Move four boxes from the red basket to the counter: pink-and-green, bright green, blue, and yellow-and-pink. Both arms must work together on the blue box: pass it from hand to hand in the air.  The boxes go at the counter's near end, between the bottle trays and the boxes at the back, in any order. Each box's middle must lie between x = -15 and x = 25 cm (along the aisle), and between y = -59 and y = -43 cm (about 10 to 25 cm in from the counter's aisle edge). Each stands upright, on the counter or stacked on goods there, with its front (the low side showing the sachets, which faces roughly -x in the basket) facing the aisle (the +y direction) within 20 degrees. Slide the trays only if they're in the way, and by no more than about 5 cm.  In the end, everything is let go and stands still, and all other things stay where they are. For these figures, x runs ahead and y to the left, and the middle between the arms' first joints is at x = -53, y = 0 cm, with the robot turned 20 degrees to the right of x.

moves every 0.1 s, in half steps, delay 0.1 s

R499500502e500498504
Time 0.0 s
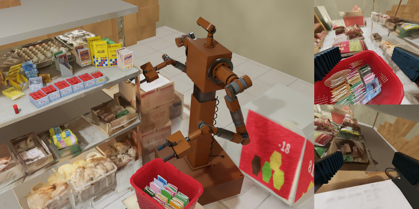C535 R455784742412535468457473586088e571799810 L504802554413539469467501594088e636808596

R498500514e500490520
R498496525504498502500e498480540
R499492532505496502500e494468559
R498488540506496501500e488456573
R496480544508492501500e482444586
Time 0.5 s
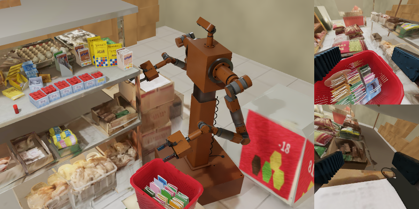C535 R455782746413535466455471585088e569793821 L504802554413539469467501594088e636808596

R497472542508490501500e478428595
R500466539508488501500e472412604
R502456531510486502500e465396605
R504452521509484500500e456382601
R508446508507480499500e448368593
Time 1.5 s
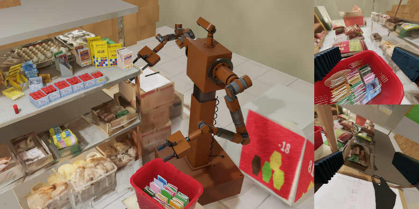C535 R461759749430542442429468563088e545737863 L504802554413539469467501594088e636808596

R553468429507468484500e403354492
R559472425507468484500e406362476
R569488423507470479500e401370461
R573488427509472480500e407384448
R575494433509474480500e412402442
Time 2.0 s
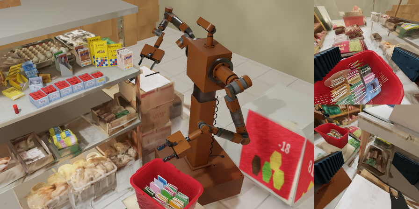C535 R478750728459555427409481537088e518698859 L504802554413539469467501594088e636808596

R573498438506476481500e422418438
R569500447506478481500e432432440
R561502459506482485500e445448446
R552502466505486489500e454460451
R539502476504490491500e466472463
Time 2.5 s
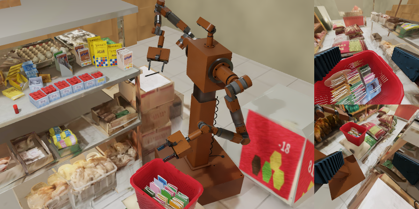C535 R497749714484564425402497519088e501679844 L504802554413539469467501594088e636808596

R521500487502494495500e483486479
R507500494e494496493
hold
hold
R496498498
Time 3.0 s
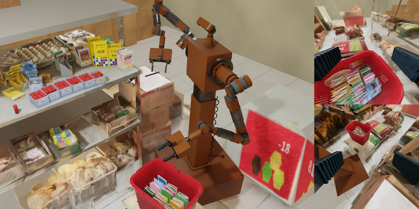C535 R501750711489566426401501515088e495674838 L504802554413539469467501594088e636808594

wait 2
R493494477 L505508498498508490495
R486486452497502501500 L510518493496516483495
R482478420495502502500 L515526487492526473500
R479474397495502502500 L521534483492534464500
R473470392495510502500 L522534479490536463500
R467466390494514504500 L523534477488538462500
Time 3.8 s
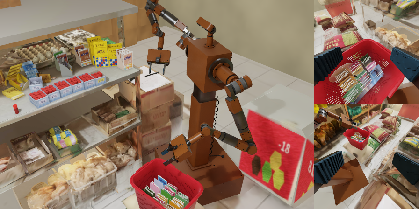C535 R496744693486563424402501519088e483665817 L508810553420559486490509599084e637800565

R459460399493526506500 L523536477489536460500
R448456410493538506500 L522534475489536460500
R448454425492542508500 L521534477490538463500e456400376
R449458443492546508500 L521536477490536463500
R451462457492546508500 L521542477489536460500
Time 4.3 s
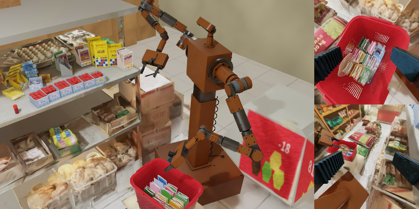C535 R481734671457557430414498551088e474657781 L515820548445584505529513595083e629778529

R450464465495546507500 L519546478490536463500
R450464469495546507500 L516558479490536463500
R451464472494546508500 L514570482493534462500
R452466475495546507500 L506590492494528469500
R452466475493546506500 L498608499494522478500
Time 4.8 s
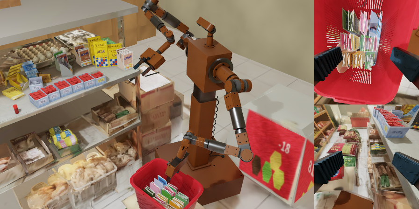C535 R468725664429550451442497581088e480649755 L521835544479597510560505580083e612767517

R451468477493546506500 L497588507499512488500
R455470478495544507500 L494560508
R469478482498530505500 L495528507
R480486487499520502500 L502508501
R489494495500510500500
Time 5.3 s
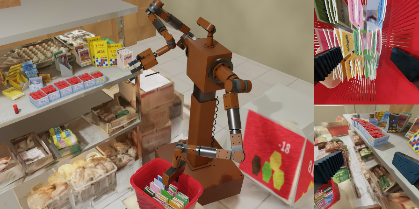C535 R456716658412544482480500598088e489649734 L520854544490599509567500574083e604774523

R497500497
hold
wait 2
L498520504
L496540509500498500500
L495548511
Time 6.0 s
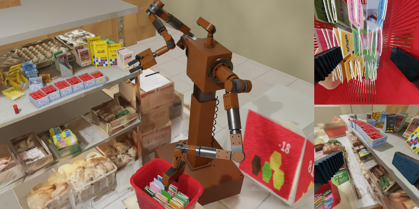C535 R455715657411544484483500598088e489649732 L520857544490599509567500574083e604775524

L496546509
L498544505
L496544505
L496540505500498500495
L498534505500498500495
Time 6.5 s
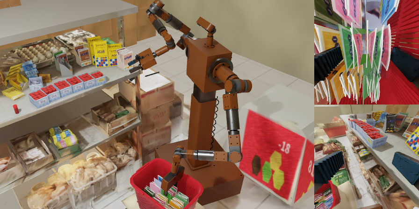C535 R455715657411544484483500598088e489649732 L519869545490599509566500575082e602780528

L500520504500500500490
L499506502500500500490
L500500500500500500490
L500500500500500500490
L500500500500500500490
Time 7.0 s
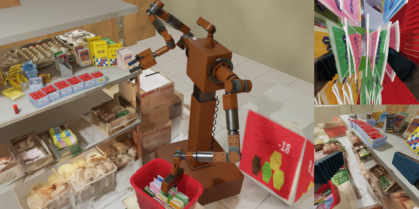C535 R455715657411544484483500598088e489649732 L519872546490599509566500575068e602782530

L499500502500500500495
R508518486497492501500 L500476500500500500495
R516538472497482503500 L500452500500500500495
R528566456498470505500 L497430501500500500505
R536584442498460505500 L499416497
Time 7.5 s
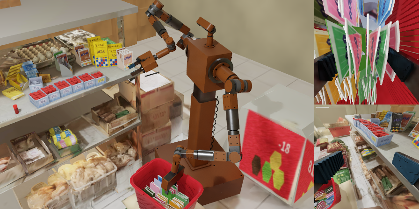C535 R456719655412542478476501597088e488651731 L519868547490599510566499575068e602781529

R541594437498456505500 L497396497
R540596439496458505500 L497380497
R541596441496458505500 L495376498
R542596440498458505500 L495376498
R541594441498460505500 L484376506
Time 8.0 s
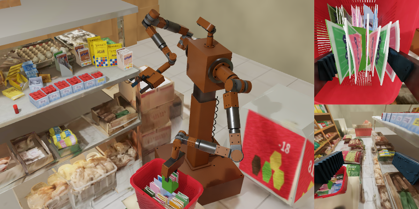C535 R467744636427534440437501578088e482665723 L519837547491599509566499575068e600770521

R539588445496462505500 L474378515
R528568460498472504500 L453386532501498503500
R518548475499482502500 L439396545501496503500
R507522488500490500500 L424412559499496502500
R503508499 L416424568499496502500e381494546
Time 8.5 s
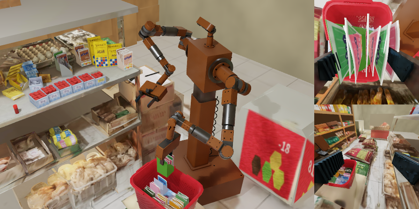C535 R475761624445530422418500558088e477680717 L510808554491599509564499577068e584761520

L412430573501496503500e381490557
L411432574501496503500
L413432575501494503500
L413432575
L418436573500496500500
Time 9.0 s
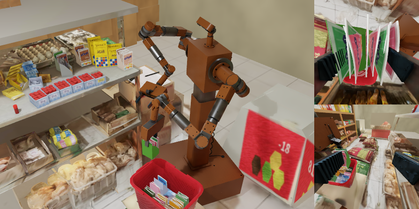C535 R475762624446531422418500557088e477680717 L487790573490599509560499580068e554756534

L420434572500494500500
L424426578
L432424581499498502500
L442424584e430452591
L450426581e437456595
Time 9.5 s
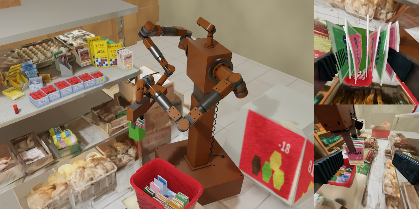C535 R475762624446531422418500557088e477680717 L468773593489599508557500582068e532742552

L465444565
L478460545
L490482522
L498492505e495504515
Le498508510
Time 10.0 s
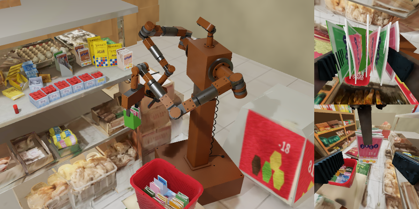C535 R475762624446531422418500557088e477680717 L461762604489599508558500582068e523735565

hold
hold
hold
R485508480
R470514459
R461516448
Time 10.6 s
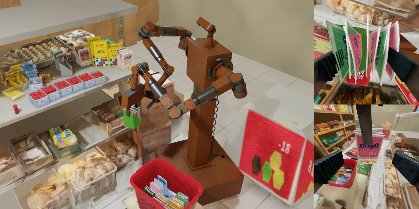C535 R474762622446531422418501557088e477681717 L461762604489599507557500582068e523735566

R460520446
R464520452
R470516459
R474514465500502500495
R477514468500502500495
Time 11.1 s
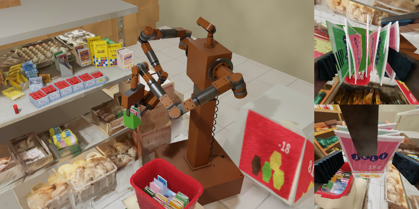C535 R464767608445531422418501558087e476688714 L461762604489599507557500582068e523735566

R490508483500500500490
R497504497500500500490
R500502500500500500490
R500500500500500500490
R500500500500500500495
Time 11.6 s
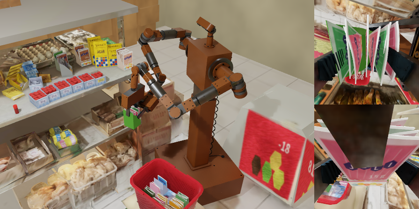C535 R461768605445531422419501558075e476690713 L461762604489599508557500582068e523735566

R500500500499500502495 L500500500500498500514
R500500500499500502495 L500500500500500500512
R500500500500500500505 L499500502500500500506
hold
hold
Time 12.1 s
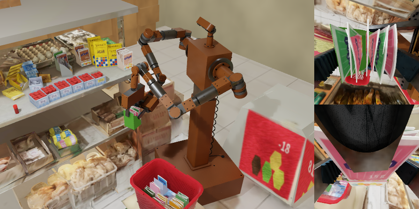C535 R462769605445531422418501558075e476691713 L461762604489599508557500582079e523735567

hold
L513476490
L526454481
R477500518 L559460454
R455500539 L590476428e530548461
R440476563500510500500 L586510413e543570456
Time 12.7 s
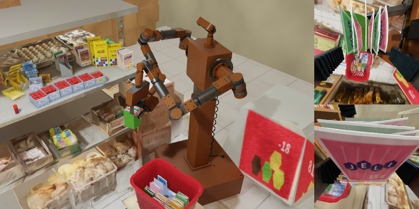C535 R460769607446531422418501557075e475689715 L471754597489599507557500582079e525736562

R435450579500520500500 L578542412
R462416571500532500500 L567568422503480499509
R491390561500540500500 L561594431502462496509
R505374554499540502500 L548600455500452496500
R504376556501542503500 L536600472501446494500
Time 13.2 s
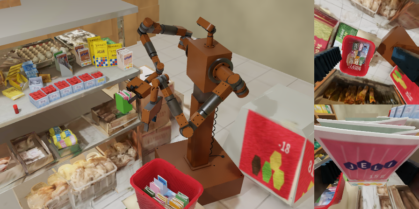C535 R449750627426532440437501578075e476675723 L490769577489599506540499591088e540756550

R491380561499546502500 L531598483501448494500
R481384564499548502500 L531596485501448494500
R464404567500550500500 L528592486502448495500
R452414571499554502500 L528594486502446495500e554572530
R438430571499554502500 L530596487501446494500e555570533
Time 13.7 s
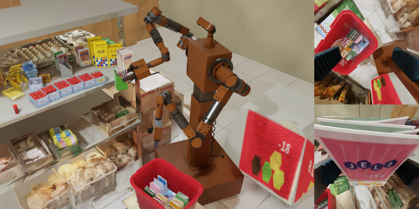C535 R442721645407531480479500598075e486659723 L497794572491600501490498599088e554776553

R430442570500552500500 L528596490502446495500
R424448574500554500500 L529598489502446495500
R421450575498554499500 L530600487501448494500
R414460578500550500500 L528614486501452494500
R406468581500544500500 L525628487502454496500
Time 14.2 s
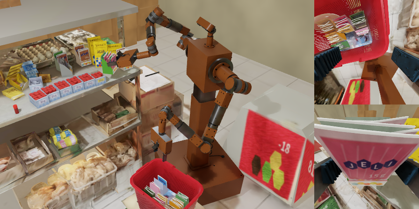C535 R423706665409531527528500596075e488659720 L503820567495600498443499582088e569791560

R399486580500532500500 L521630492502468496500
R396498579500522500500 L515628496500482496500
R395504581500518500500 L508594497499492497500e531522524
R394504583500516500500 L507564499e518514519
R396510579500516500500 L502532501
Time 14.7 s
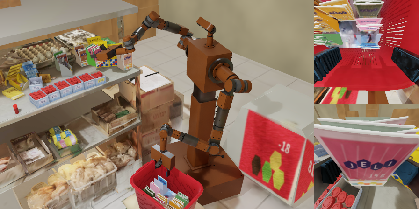C535 R396703686418530549551500586075e482667721 L506850566498600497427500568088e582800566

R399514576500516500500 L502508501
R434542552500510500500
R466568527
R487578510
R497578503
